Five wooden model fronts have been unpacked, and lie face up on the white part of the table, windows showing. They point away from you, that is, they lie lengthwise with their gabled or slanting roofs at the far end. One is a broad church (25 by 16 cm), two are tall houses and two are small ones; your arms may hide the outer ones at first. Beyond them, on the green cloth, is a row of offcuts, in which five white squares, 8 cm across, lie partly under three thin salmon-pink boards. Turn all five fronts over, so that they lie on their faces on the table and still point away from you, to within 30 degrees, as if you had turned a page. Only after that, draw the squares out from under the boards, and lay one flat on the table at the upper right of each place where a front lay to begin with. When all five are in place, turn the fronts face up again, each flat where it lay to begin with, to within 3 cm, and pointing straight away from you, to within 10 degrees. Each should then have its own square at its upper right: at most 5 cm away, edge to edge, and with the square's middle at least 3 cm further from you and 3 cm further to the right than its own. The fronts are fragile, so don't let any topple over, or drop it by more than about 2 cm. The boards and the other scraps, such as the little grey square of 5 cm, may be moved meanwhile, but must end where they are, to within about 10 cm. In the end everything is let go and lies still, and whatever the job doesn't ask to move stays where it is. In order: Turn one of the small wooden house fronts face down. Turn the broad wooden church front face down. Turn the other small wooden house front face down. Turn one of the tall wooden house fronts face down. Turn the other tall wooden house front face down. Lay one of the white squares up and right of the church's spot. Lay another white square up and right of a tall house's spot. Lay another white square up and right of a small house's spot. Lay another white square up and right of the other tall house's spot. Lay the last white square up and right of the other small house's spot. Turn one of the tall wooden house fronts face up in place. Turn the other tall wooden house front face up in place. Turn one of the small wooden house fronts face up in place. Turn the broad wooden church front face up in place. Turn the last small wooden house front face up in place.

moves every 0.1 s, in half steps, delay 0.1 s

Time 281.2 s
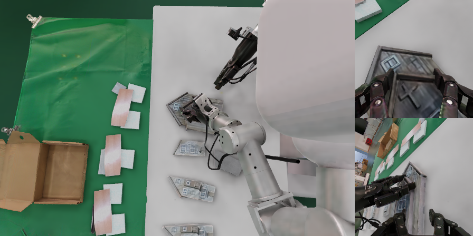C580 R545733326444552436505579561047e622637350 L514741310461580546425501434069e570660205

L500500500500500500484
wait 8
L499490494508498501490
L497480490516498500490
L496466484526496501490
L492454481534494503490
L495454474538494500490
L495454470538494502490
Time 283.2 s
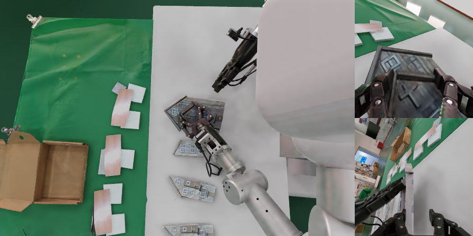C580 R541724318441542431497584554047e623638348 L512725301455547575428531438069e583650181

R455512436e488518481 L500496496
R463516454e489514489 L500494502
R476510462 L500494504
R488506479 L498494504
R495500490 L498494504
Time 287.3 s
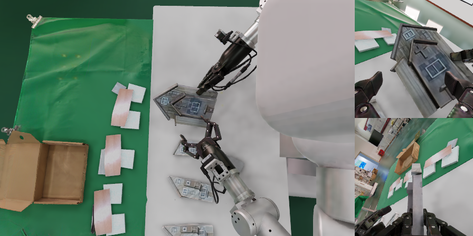C580 R518710317431545444491572569021e630634341 L515714282454545576428532438100e588637166

R434436561554512521490
R446442560554510519490
R464458562556510516490
R472464563558508516490
R487476566558506512490e524476457
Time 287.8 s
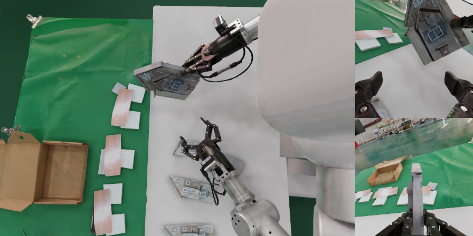C580 R507700332420554474490530595021e638627333 L514714282454546576428532438100e588636166

R492478563557506510490e520478458
R508490561557506506490
R514494563557506504490
R529506567556506498490
R537510567556506494490e513476469
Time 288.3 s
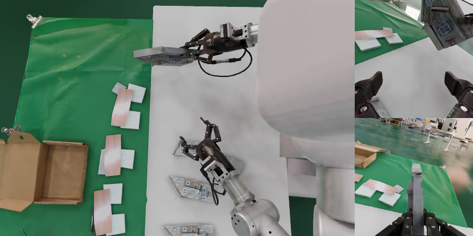C580 R508697350416554508493475597021e642623320 L514714282454545576429532438100e588636166

R557524567557508490490e514472476
R569532561555508488490
R594548557553508483490
R610552553553508483490
R624560538545506485490
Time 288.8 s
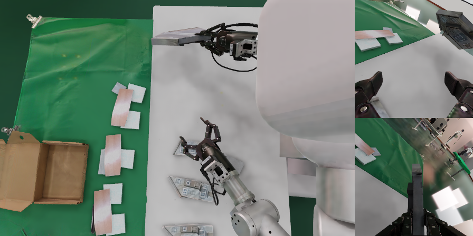C580 R525704368423549541493430571021e644618315 L514714282454545576429532438100e588636166

R627562525539504488490
R620558516531502489490
R607552507521500492490e491520527
R583546506515500492490e489524531
R562544502512498495490
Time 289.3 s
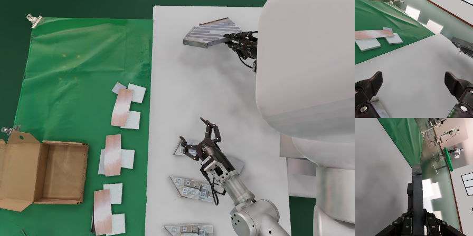C580 R555719374430542557488414549021e643620319 L514714282454545576429532438100e588636166

R530534499506498499490
R510530501
R496514500502498502514
R496506496502498500505
R499516488502498500509
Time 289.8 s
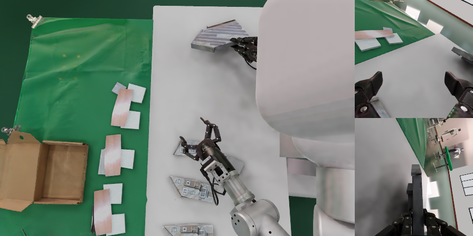C580 R562727374430542559486412546024e639627321 L514714282454545576429532438100e588636166

R500526482e481528510
R500532480500498502508e475534511
R496532478500496500506
R498534484500498500508
R498536484500500502505
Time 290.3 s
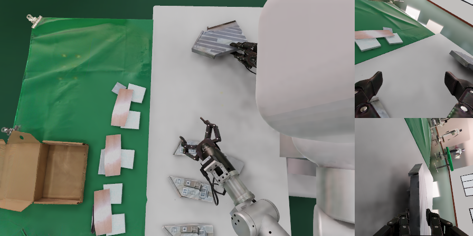C580 R563734371430542559486412546036e635633321 L514714282454545576429532438100e588636166

R497530486
R497524486
R499510486e485514508
R498500484e495506509
R499480468
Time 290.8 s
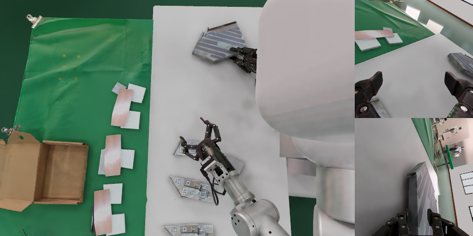C580 R564741368431541560487412546039e629639319 L514714282454545576429532438100e588636166

R508462459
R511450469
R505444485
R502462498
R504484502e509488513
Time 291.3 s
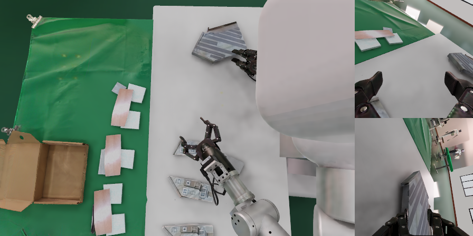C580 R565731362430541559486412546039e636632319 L514714282454545576429532438100e588636166

R502496502e501498512
R495496494
R496496498
R496496498
hold
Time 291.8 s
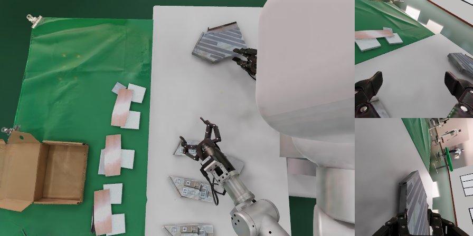C580 R565730362430541559487412546039e636631320 L514714282454545576429532438100e588637166

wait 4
L487516495493492495500
L475532490489484491500
L467542487482476486500
L460554480478468482500
L457552476476466480500
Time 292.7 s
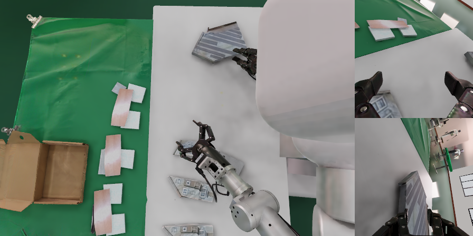C580 R565730362430541559487412545039e636631320 L508722278448558563442530425100e587641170

L459554470471464477500e459552552
L470544467469468475500e448554562
L481532470469472475500
L505524471471474473500
L525518473473476473500
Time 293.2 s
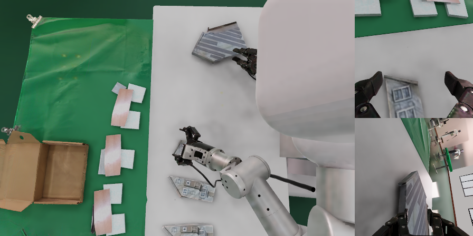C580 R565730362430541559487412545039e637631320 L502736267451583526474515405100e580653187

L540514480477480474500
L545512483481484476500
L541510486486488479500
L535508488488490483500e518508560
L519504494493496493500e522502542
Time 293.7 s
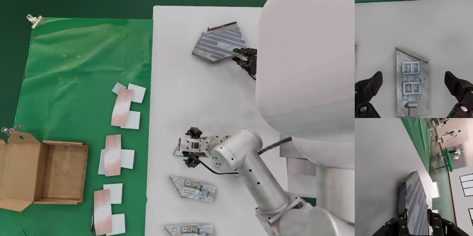C580 R565730362430541559487412545039e637631320 L511740262468595504491501400100e576660205

L514504499
L504502496
hold
hold
L500516498
L500532498
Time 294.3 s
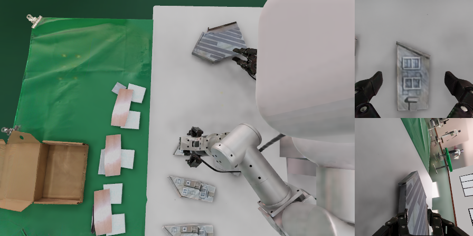C580 R565730362430541559487412545039e637631320 L513741262470595502493500400100e579660210

L503534494
L503530494e515498507
L504516498500500498460e513498511
Re499502512 L506506501500498498460
Re499502512 L502502502500498500460
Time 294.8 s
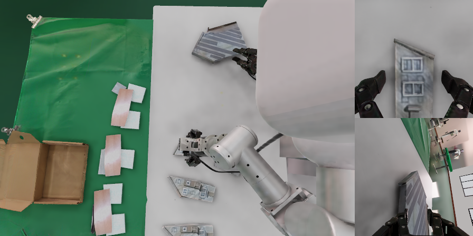C580 R565730362430541559486412545039e636631320 L513747261470595502493500400083e581660210

R496502498 L502502500500500500474
L504500500500500498485
L504500500500500498485
L502500500500500500485
R487498487488498503505
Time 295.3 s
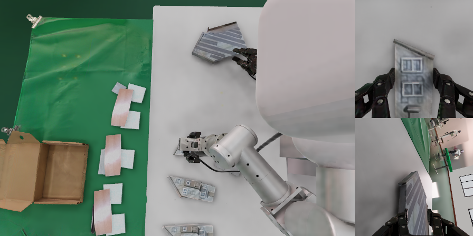C580 R565730362430541559487412545039e637630322 L513747261470595501493499400063e581660211

R473494475475498509505
R460492458461498510512
R448494447451496511509
R441496438445496510515 L488476503504496504490
R441502432442494504511 L475450507509492507490
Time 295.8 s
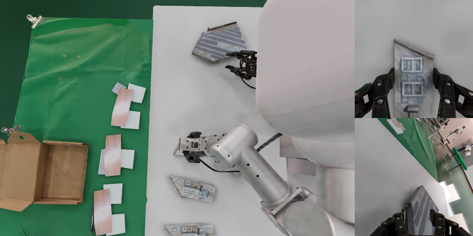C580 R555730353426552543492430571052e640624332 L513746261470595502494500400063e582660210

R440506426440494500516 L443444512522480518490
R442510423441494496512 L421450512531468527490e540490480
R446510419443492492517 L422456506535466529490e550484475
R446508421443492490512 L431458509539466528490
R446502423444492488516 L440464502539466526490
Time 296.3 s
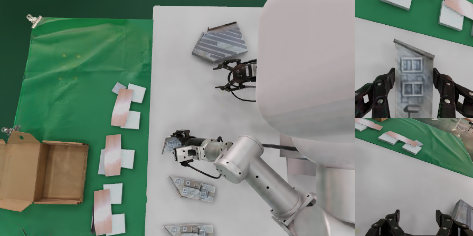C580 R542734333428569506487478597075e636617351 L496733265450585516514526405063e589657206

R448498423446490485511 L452470503543468524490
R452490424448490483515 L476474498546474521490e561466466
R456484426450490479510 L496476496548478519490e570460473
R462470427449490475507 L526466497550482515490
R465460431451490475500 L546456499553484511490
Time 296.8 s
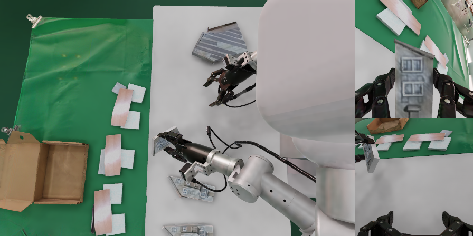C580 R533734312443574464482532593095e622617370 L488722268428561533526568432063e605649200

R471444437453488473500 L566444495555488508490
R478436442455490470500 L578434492555490508490
R483422451457490470500 L593424488555492506490
R491412453457488468500 L601416488557494504490
R496400462457488468500 L599416486551498503490
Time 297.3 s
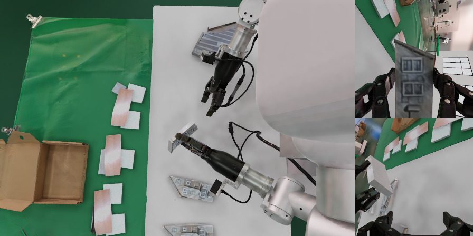C580 R530717294468562428492574567096e606618380 L506702269419530551523595480063e624632200

R501390466457490468500 L597420484547502503490
R507384471456490466500 L581430488538502502490
R509378473456488466500 L569442491530502501490e523466512
R507390471461488472500 L531458507522502500490e517486528
R507404465464490478500 L495480509512498499490
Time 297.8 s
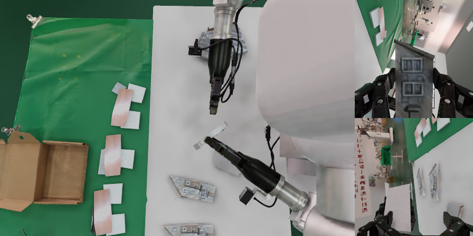C580 R532686285493533406514594532096e594622382 L526683267420508559522596517063e630621196

R503454447479494488500 L487488509
R497498434494498497500 L494492505
R502506441 L498496502
R502502458
R502502478 Le503502514
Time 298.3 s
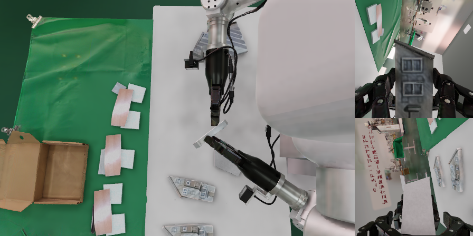C580 R533679272498521402521596520096e589629378 L525681268419506559522595520063e631621198

R501498492 Le503502512
R502500498500500500460 L495498494
R502500498500500500460
R502500500500500500460
R502500500500500498479
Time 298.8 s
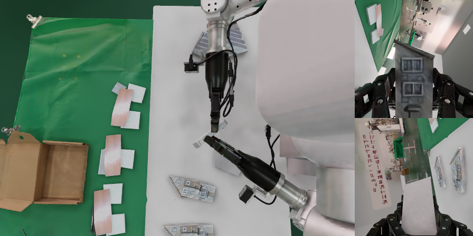C580 R532679270498521402521596520065e589630377 L525681268419506559522595521063e631621199

R502500500500500498485
R502500500500500500485
R502498500500500500485
hold
hold
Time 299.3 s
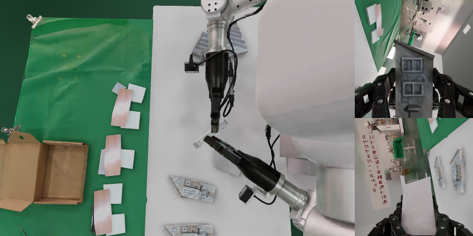C580 R533679270498521402521596520062e589630377 L525681268419506559522595521063e631621199

hold
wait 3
L500500500500500500535
L500500500500500500535
L500500500500500500528
R496502500 L500500500500500500511
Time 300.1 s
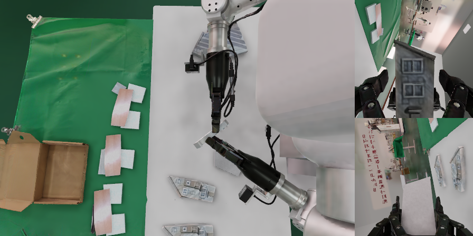C580 R533679270498521402521596520062e589630378 L525681268419506559521596520091e631621199

hold
hold
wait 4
R497508526502504502490 L520500484
R493514553504508504490 L543498467
R481558552515524511490 L542526441486502497500
